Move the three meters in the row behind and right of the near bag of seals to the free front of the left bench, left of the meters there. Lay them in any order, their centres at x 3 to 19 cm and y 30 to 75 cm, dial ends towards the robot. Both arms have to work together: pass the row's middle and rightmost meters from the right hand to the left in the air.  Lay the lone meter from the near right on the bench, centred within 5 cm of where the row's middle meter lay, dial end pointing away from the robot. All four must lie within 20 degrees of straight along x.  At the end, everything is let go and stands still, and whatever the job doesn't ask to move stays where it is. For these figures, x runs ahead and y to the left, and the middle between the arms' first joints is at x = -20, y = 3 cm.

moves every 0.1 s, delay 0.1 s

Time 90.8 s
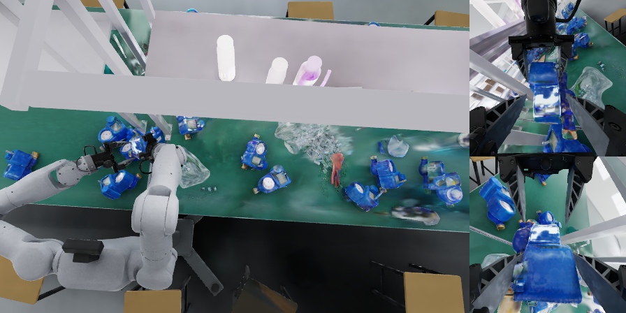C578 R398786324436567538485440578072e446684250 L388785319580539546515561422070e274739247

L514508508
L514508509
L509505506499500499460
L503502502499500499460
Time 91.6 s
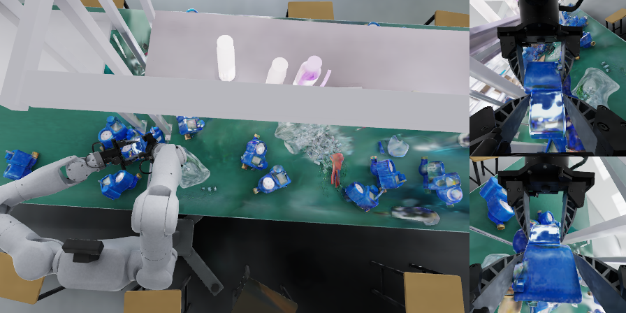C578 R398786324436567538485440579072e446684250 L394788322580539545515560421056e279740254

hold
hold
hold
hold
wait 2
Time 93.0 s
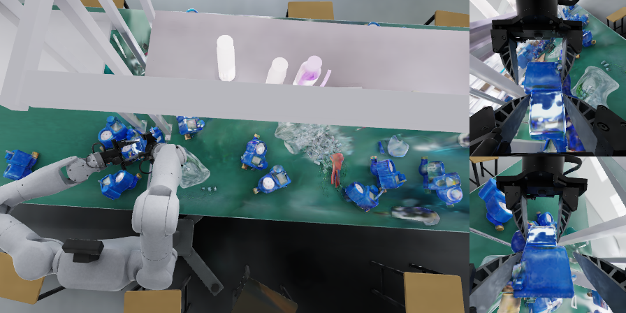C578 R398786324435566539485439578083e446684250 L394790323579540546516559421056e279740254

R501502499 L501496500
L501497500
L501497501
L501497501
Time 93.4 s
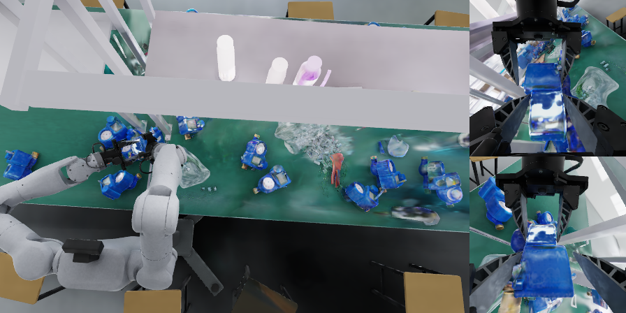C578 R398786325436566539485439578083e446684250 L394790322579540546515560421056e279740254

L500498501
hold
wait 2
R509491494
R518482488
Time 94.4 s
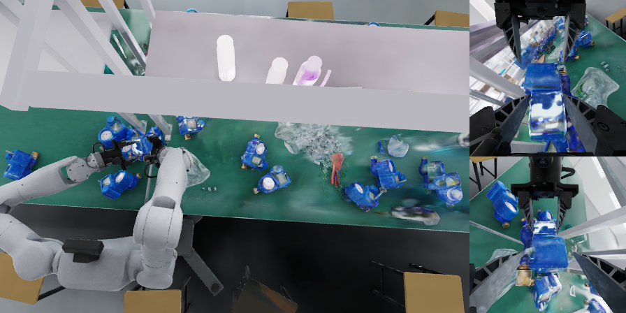C578 R408779320438566542488439578083e450679241 L393789322579540546516560421056e278740252

R527500493503515502500 L439508493499484505490
R529505495504517501500 L440508492499484505490
R529508497504518500500 L440507500499485505490
R530509499503519500500 L437508509499485505490
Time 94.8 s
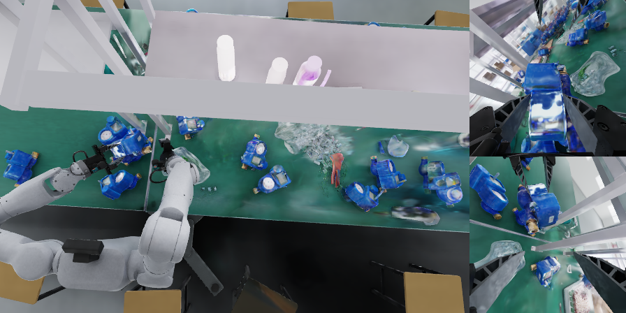C578 R420780319449563559506434575083e455677234 L370792320565546561528560425056e269740235

R532509507503519501500e515504498 L434508511499484505490
R535510514504518501500e518509504 L433510507499483505490
R535510515504519501500 L431510503499483506490
R535513513503519501500 L431510499499484506490
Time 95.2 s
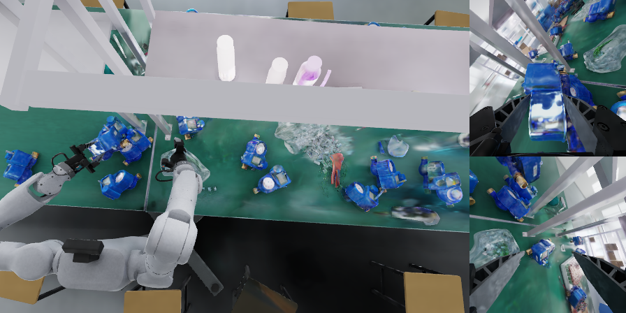C578 R434783323468558575526430566083e459679235 L343794324546550574540563433056e266740219

R533514510503518501500 L432511494499484505490
R534516508503519500500 L431511491498483505490
R532516505503519500500e517516512 L431512488498482506490
R529518502503518501500e519518512 L433511486499482506490
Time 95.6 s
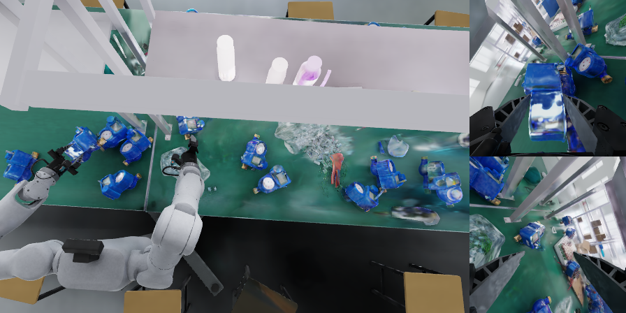C578 R450787328491554584542426552083e462683240 L315798322524554581549565442056e266740204

R527519498503519502500 L436511482499482506490
R527520495503519501500 L438513479498482506490
R524521490503518501500 L440514476498481506490
R524523487503518501500 L442513474498481507490
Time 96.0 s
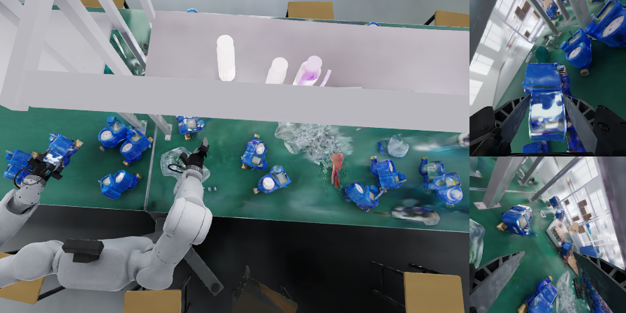C578 R462793328515548587555423533083e468690246 L289801316497555583557569456056e268740192

R523525482502518501500e516528516 L447514471498482506490
R522526478502518501500e517531515 L453515470498483506490
R522527472503519502500 L461518469498484505490
R522528467503519502500 L467520469498485505490
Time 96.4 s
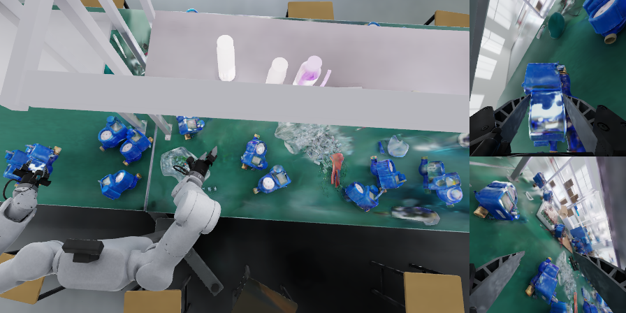C578 R473801321538542582561422512083e472701252 L268805305471555579560574471056e270740184

R523530473502518501500 L478523470498488504490
R525530481502518501500 L485524472499490504490
R528527491503518501500 L493527471498491503490
R529527495503518500500 L497528471498492502490
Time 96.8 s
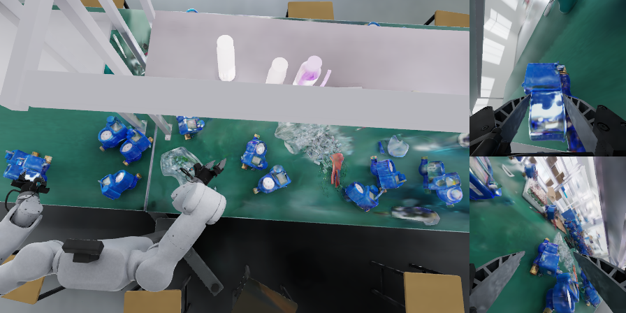C578 R483811312559539571562422491083e475714258 L259813294455553572560577481056e272741182

R529526498503516500500e494527514 L501533479498496501490
R528526500503514500500e492524513 L502537487
R527524502503513500500 L501525493
R527524502503514500500 L501509496
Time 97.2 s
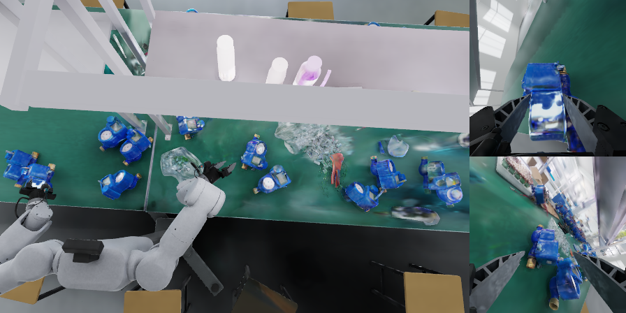C578 R495821311573536558558423473083e474725263 L258825287451553569561577484056e271744183

R527524506502509500500e494522508
R526524511501503500500e493518507
R515513508
R505504501
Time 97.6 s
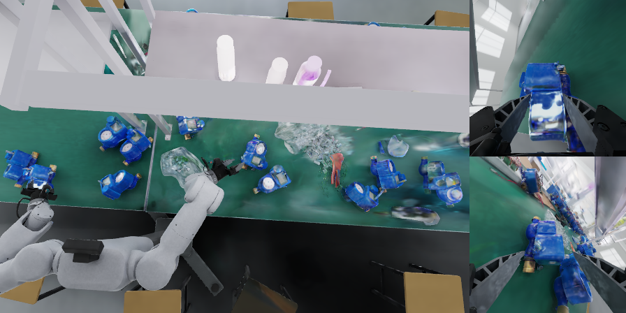C578 R505830314579535551555424466083e473732266 L258827287451554568561577483056e271744184

hold
hold
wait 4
R508504505 L500507500501501500490
R515507509501499500500 L500514500502502500490
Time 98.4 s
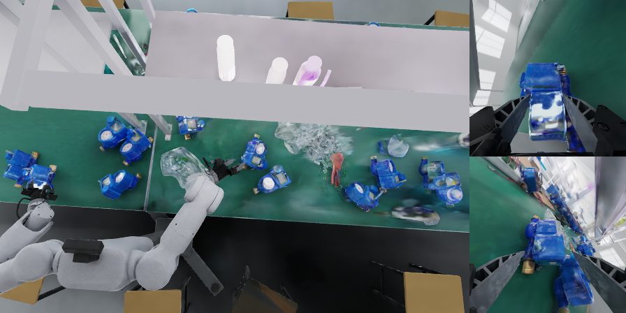C578 R506831315579535551555424466083e473734266 L259827287451553569560578483056e271744184

R519506509 L499517500501502499490
R517506507 L499516500501502499490
R515505508 L499512501
R514505507 L499511500
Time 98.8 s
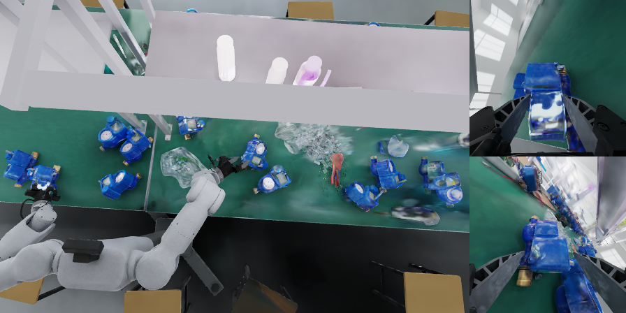C578 R512833319578534552556424465083e474736265 L259833287453552571561578483056e270745187

R513505507 L498509501
R513505507e498507501 L499508501
R513505507 L499505500
R513505508 L499505498
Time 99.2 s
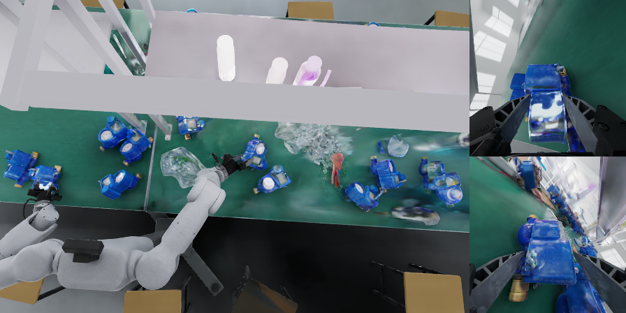C578 R517836322579534552556424465083e474739265 L259835288453551572560578483056e269746190

R508503504500500500460 L499504498499500499516
R503501501500500500460 L499504497499500499516
R500501500500500500460 L499505497499499499513
R500501500500500500460 L499508494
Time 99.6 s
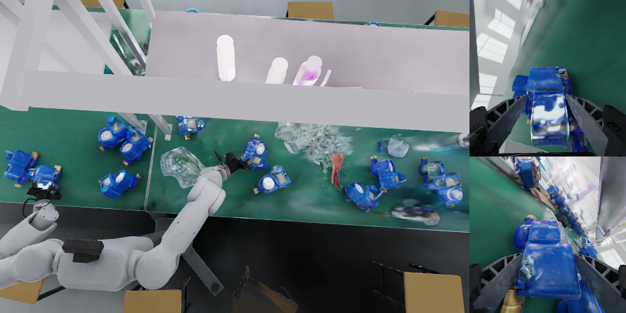C578 R520836323579534552555424465072e474740265 L259835289454550573560579484070e269746190

R500501500500500500460 L499505496
L500503497
L499502498
L499502499
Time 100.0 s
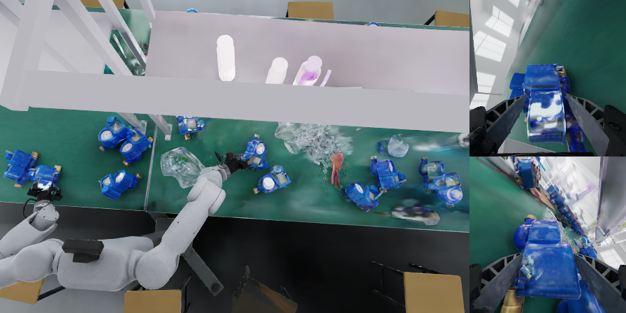C578 R520836323579533552555424465072e474740265 L259836288453551572560578483070e269746190

hold
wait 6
R498493502 L507494495
R496485504 L514488492
R495474508 L517479493501503500500
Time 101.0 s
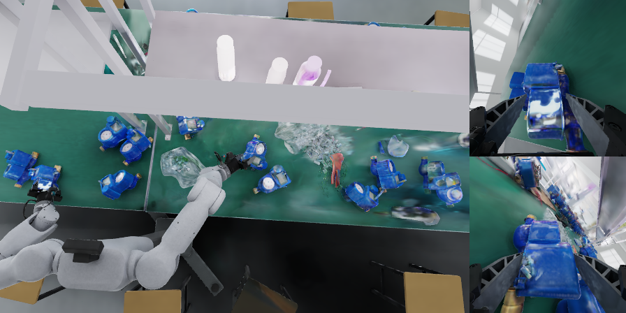C578 R519836323579534551556424466072e474739265 L260835286453552571560578483070e269745189

R496466511 L516473496501505500500
R489463512501496499490 L507465502500509500500
R482463512500491499490 L501458511501514499500
R476465513500487499490 L497457515502514500500
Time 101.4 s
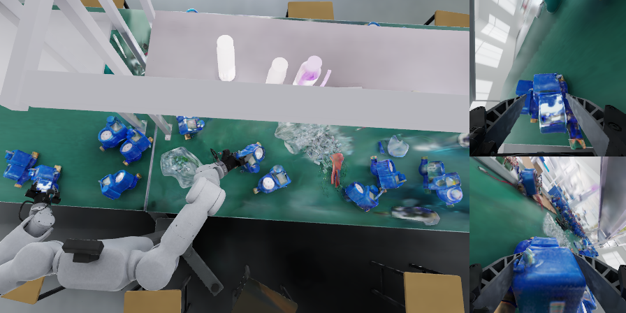C578 R514826325576537554558424471072e474729264 L265824286462553576559577476070e272740180

R474465514500486499490e504470489 L499462515501513500500
R470469512499484499490e504471487 L509465518501514498500
R469471510498483499490 L515465520501515498500
R468472508498482499490 L525469523501516497500
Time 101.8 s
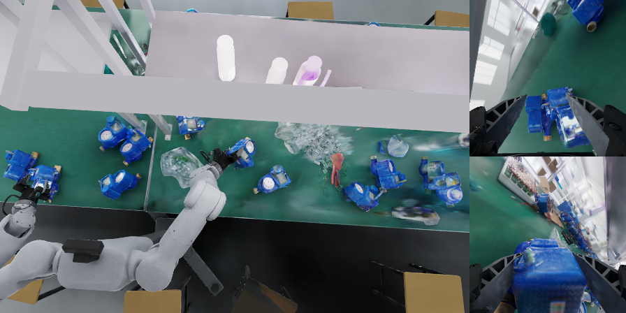C578 R502817329562539568563423488072e475717260 L268810293481554582556575464070e276733175

R467470510498482499490 L531472525501516497500
R466469511498482499490 L540477527501516496500
R467469512499481499490 L547480529501516495500
R466471511499481499490e500475482 L554481529501517494500
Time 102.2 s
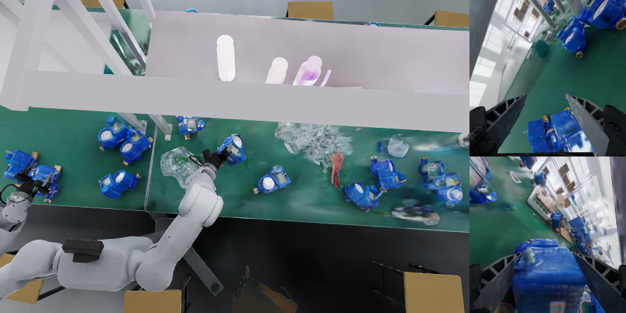C578 R487809331541545579564423510072e473706256 L282801302503554584551571452070e274732178

R466472509499482499490e501477481 L557481528502517495500
R465473507499482500490 L560482526502517495500
R465474507499482499490 L564483523501517494500
R464475507499482499490 L566483519501517494500
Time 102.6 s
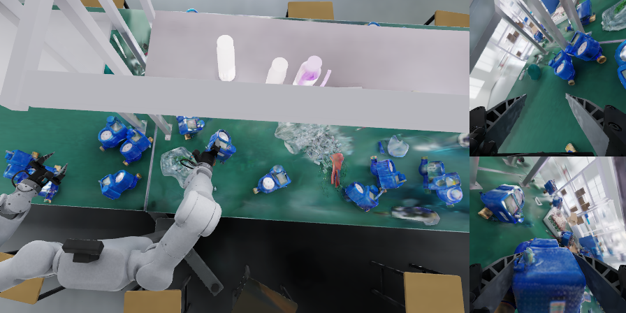C578 R472802332518550585558425532072e472697249 L305795312527553581545567441070e269735189

R463476506499481499490 L567483516501517495500
R462478504499481500490e499486485 L569484511501517495500
R462480504499482500490e501489486 L570485508501517495500
R461481503499482500490 L571486502500517494500
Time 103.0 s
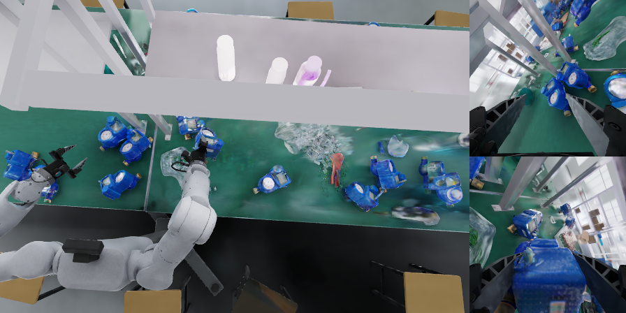C578 R456797332495555583546428551072e469691245 L331790318549549572536564432070e266738204

R459482502499481500490 L570486498500517494500
R458483501499481500490 L568487492501517495500
R459484501500481500490 L567487488501517495500
R458486501500481500490e501498497 L565487484501517494500
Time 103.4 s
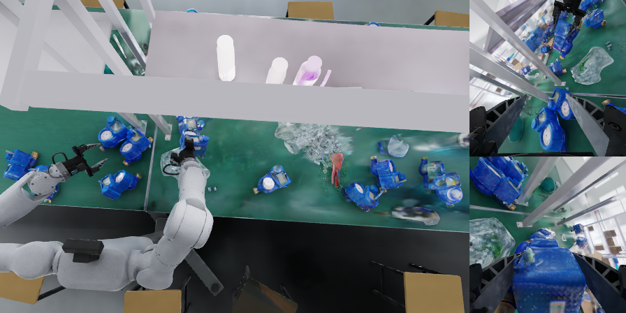C578 R439794329472560575530432566072e468688243 L358785317568545558524561425070e266740220

R457488500499482500490e502500499 L563487481501517494500
R457487499499482501490 L537492488500510496500
R457488498499481501490 L513496496501503499500
R457489498498482501490 L501498501
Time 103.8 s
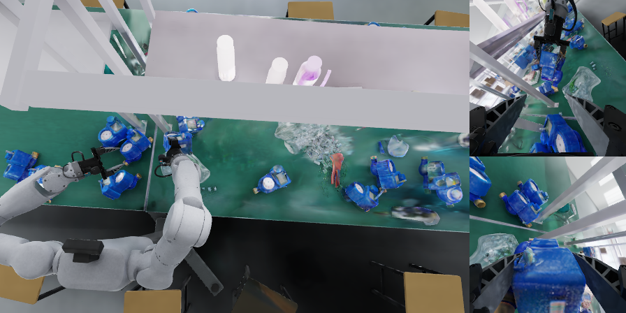C578 R422792326453564561511436576072e466687243 L377782311579540546515560421070e268741232

R456490498498482500490 L502498499
R455490498499481500490e496506511 L502498498
R456490498498481501490e498509513 L502498498
R473491502499490502490 L502498499
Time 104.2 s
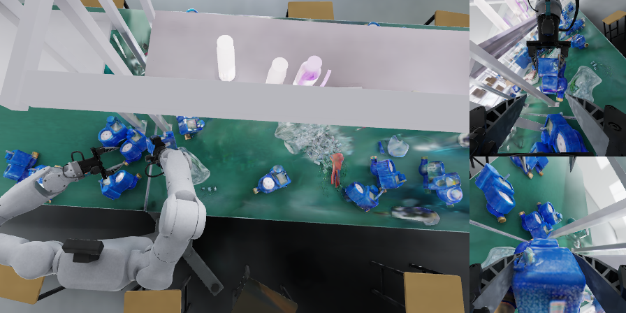C578 R404790322439568542488441580072e463688247 L377782312579540546515560421070e268741232

R491492506502497502490
R499495506
R499494505
R498493505
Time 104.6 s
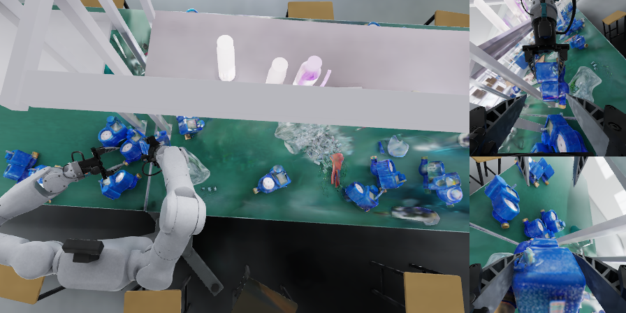C578 R400790322436568537484442580072e463690249 L378781311579540546515560422070e268741232

R498493505
R499494504
R499496503
R499498502
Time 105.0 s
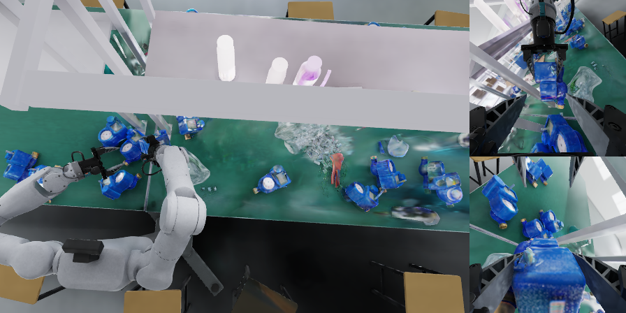C578 R400789323436567538485440579072e463690249 L378781311579540546515560422070e268741232

hold
hold
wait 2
L503505504500503496500
L506510508501507491500
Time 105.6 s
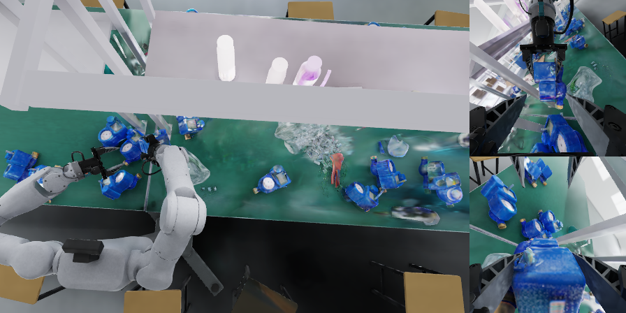C578 R400788323436566538485440578072e463690249 L378781311581538545515561422070e268741233

L504516510500507490500
L504517510500506491500
L505516510500506491500
L505517510500507491500
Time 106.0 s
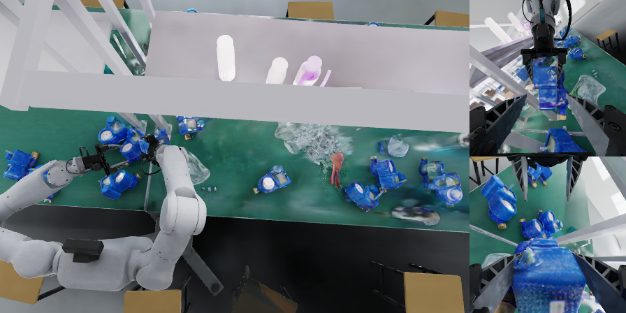C578 R400788323436566538485440578072e463690249 L381784315590525536515560422070e271744239

L505517511500507491500
L505517511501507491500
L505517510501506491500
L505517510500506491500
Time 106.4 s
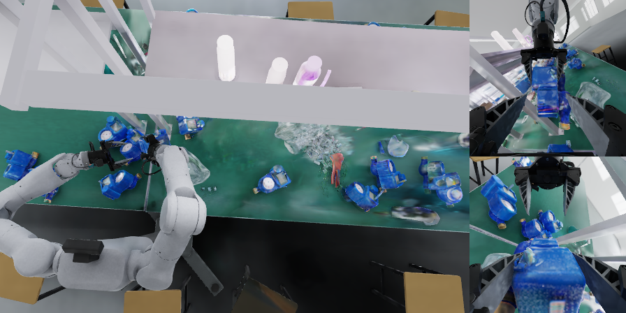C578 R400788323436566538485440579072e463690249 L384789319596510526515560422070e276749248

L507516509500506492500
L508514509500506493500
L512510507500503496500
L515506506
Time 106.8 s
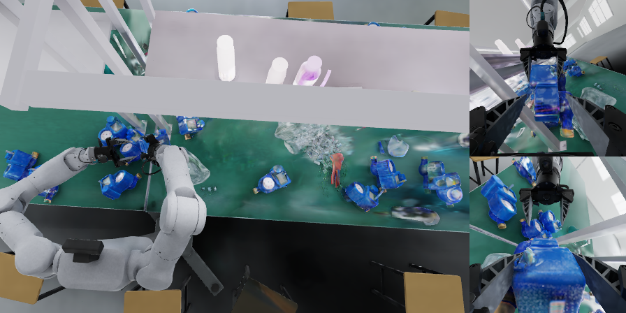C578 R400788323436566538485440579072e463690249 L387793322598499518515559421070e282754256

L517502503
L516501503
L517501503e508510505
L517501504e509511504
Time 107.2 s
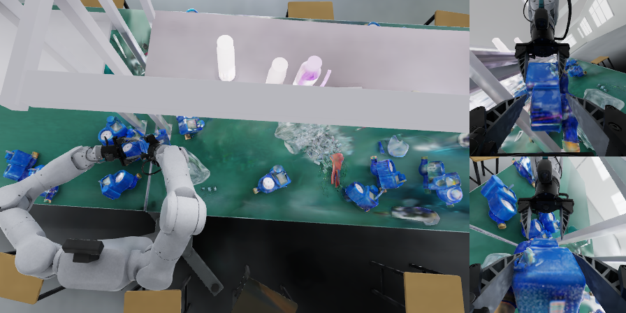C578 R400789323436566538485440579072e463690249 L394794323598499518515559421070e286757259

L509501502499500499460
L502501500499500500460
L499502500500500500460
L499502500500500500460
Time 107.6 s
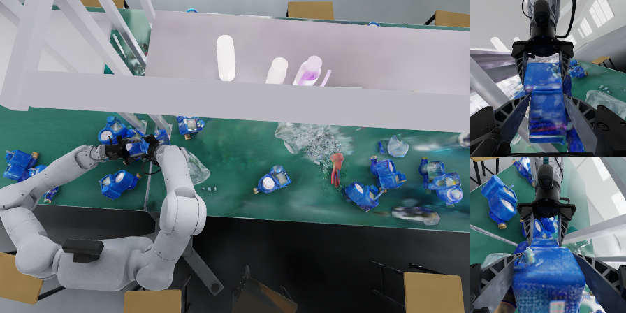C578 R400789323436566538485440579072e463690249 L398794324598498518516559421056e288759260

L499502500500500500460
L499502500499500500460
L499502500
L499502500
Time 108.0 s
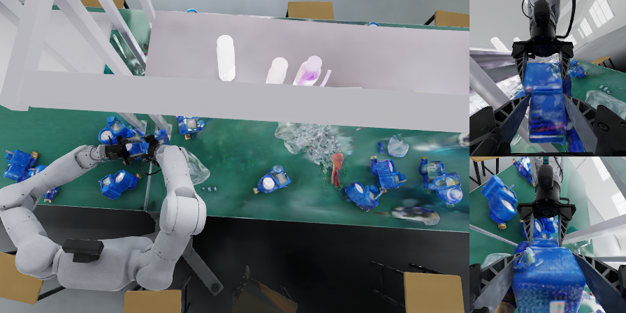C578 R400789323436566538485440578072e463690249 L398794324598498518516559421056e288759260

L499502500
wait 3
R500499500500501500514
R500499500500501500511
R500499500500500500509
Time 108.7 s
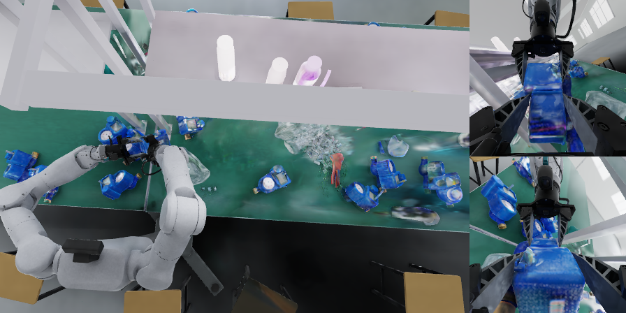C578 R399788323436566539485440579077e463690249 L397795324598498518516558420056e288759260

R501502498 L502494499
R501503499 L503492499
R501503499 L503492499
R501502499 L503493499
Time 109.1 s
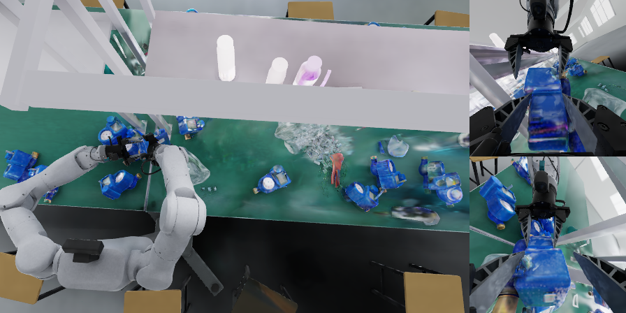C578 R399788324435566539486440578083e463690249 L397796324598500519515558420056e288759260

R501502499 L502494500
R501502499 L501496501
R501502499 L501497501
R500502499 L501497501
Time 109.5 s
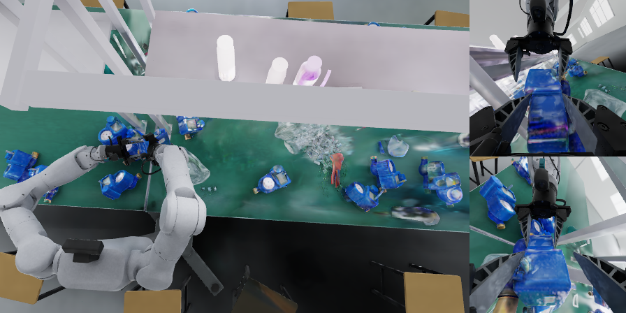C578 R399788324435566539485440578083e463690249 L397795324598499518515558420056e288759260

R500501499 L500498501
R500501499 L499498501
L499499502
hold
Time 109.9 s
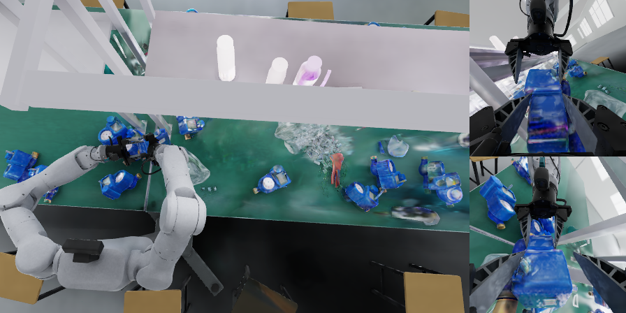C578 R399788324436566539485440578083e463690248 L398795324598498518515558420056e288759260

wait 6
R509491494
R517483489
R524482490502502500500
R526486491504503499500
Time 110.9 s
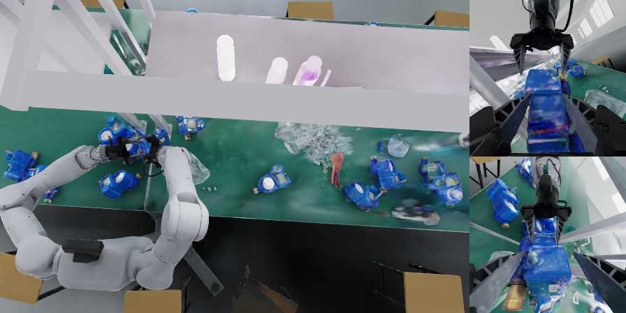C578 R404785321436567539485440579083e466688244 L397795324598498518516558420056e287759259

R530497493505506499500 L478497499499493504490
R533504495507508499500e523503479 L456494498497487507490
R537515494508510498500e527510483 L443492499497483508490
R538521496510513499500 L444492498496483507490
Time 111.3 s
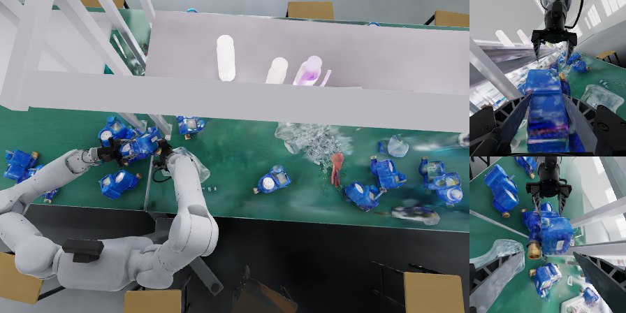C578 R417785319442565550490433574083e472687236 L386793324595505530522557421056e280754251

R540528496510514499500 L446492495496484507490
R541532495510514498500 L445493496496484508490
R541534495510514498500 L446493496497483508490
R541534494510514498500e528533502 L448493496497483508490
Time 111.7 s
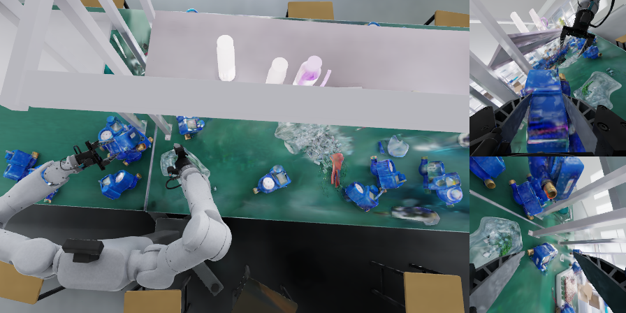C578 R434795319457556571500421562083e481694234 L364790324584518551534556424056e269746233

R542533492509513498500e529537499 L451494496497484508490
R541532490508513499500 L452495496497484508490
R543530489508513499500 L455498495496483507490
R544529487508512498500 L458499495496483508490
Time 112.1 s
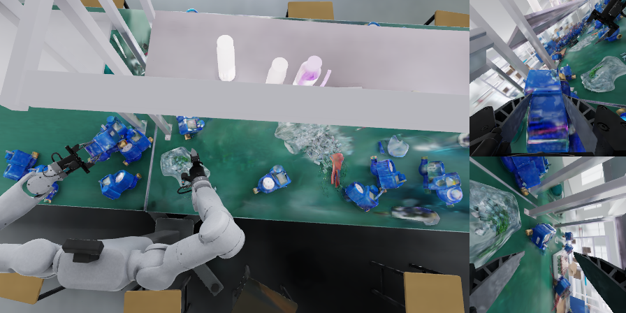C578 R451806317473545585507413548083e491707234 L344788322567529568545556431056e265739216

R546528485508511498500 L461501494497484508490
R545526483507511499500e521537482 L462502494497484508490
R546524480506511499500e519533477 L460505500496483508490
R547521478506510499500 L458506507497484508490
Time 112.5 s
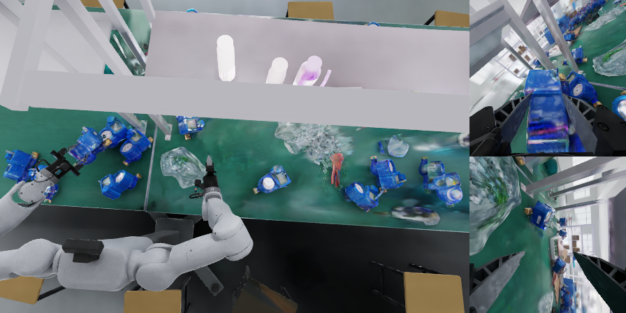C578 R469815311488534593511407535083e498720231 L328789321546540580555558440056e265736205

R547519476505508498500 L459507510497484509490
R547518474505508499500 L460509510497483509490
R547515472504507499500 L466511509497484509490
R547514470504507499500 L473512508496485508490
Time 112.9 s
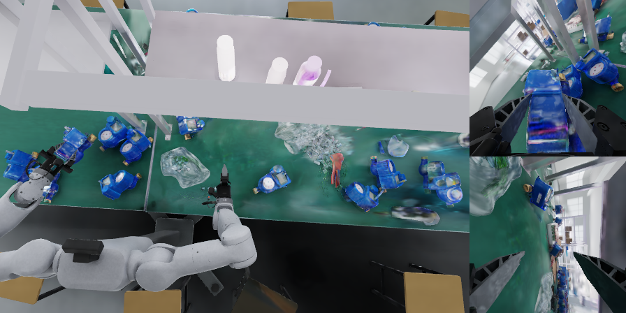C578 R488822302499526597512404526083e503729223 L312793325520548585562561451056e266735204

R547511469504505498500e505513479 L478514506496485508490
R547510466503505499500 L480514506497485509490
R548508466502505499500 L484516502497485509490
R546507467503504499500 L487516500496485509490
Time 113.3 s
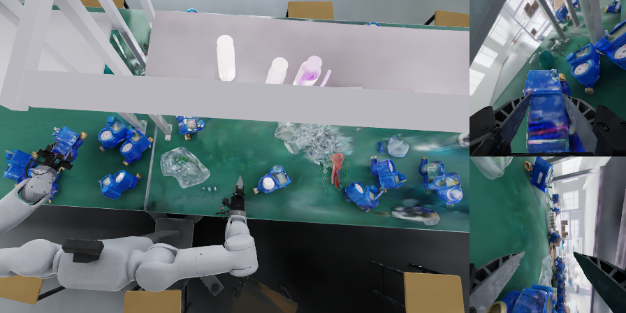C578 R506826290506520598513403520083e505735215 L302798327494554584566566463056e265738211

R546508466503504498500 L491516495496486509490
R547509464502505498500 L493517493496487509490
R546509466502505499500 L494520488496488508490
R544508469503505499500 L496522485497490507490
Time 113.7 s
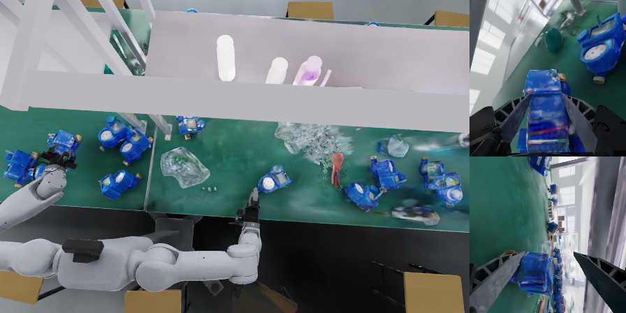C578 R525828277511516598512402515083e505740207 L297804325470556577566570474056e266741222

R541508475503505499500 L494523481497491507490
R539509480503504499500 L495525478497493507490
R538508482503504499500 L496528476497495506490
R539507482504505499500 L497529474497496505490
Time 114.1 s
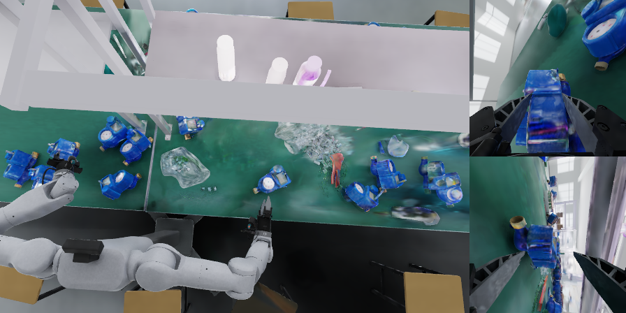C578 R540832268515514598511401512083e504750194 L295813317456556570565574482056e267745229

R526509501503504500500 L500533467498498504490
R515513518502503500500 L502535461
R506506517 L502523473498502502490
R503500506 L499508489498502502490
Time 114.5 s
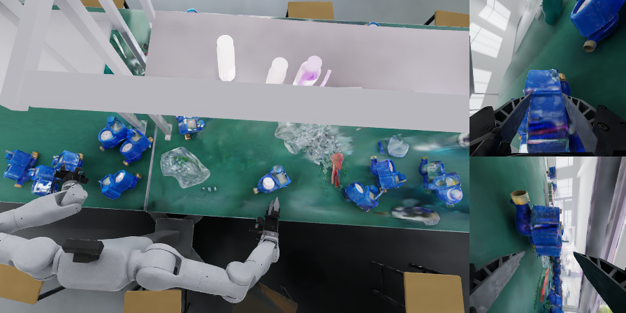C578 R549836269519511598511401510083e500761189 L296826305452557567564575483056e268748230

L498498501501502503490
L497498500
L498499500
L498499499
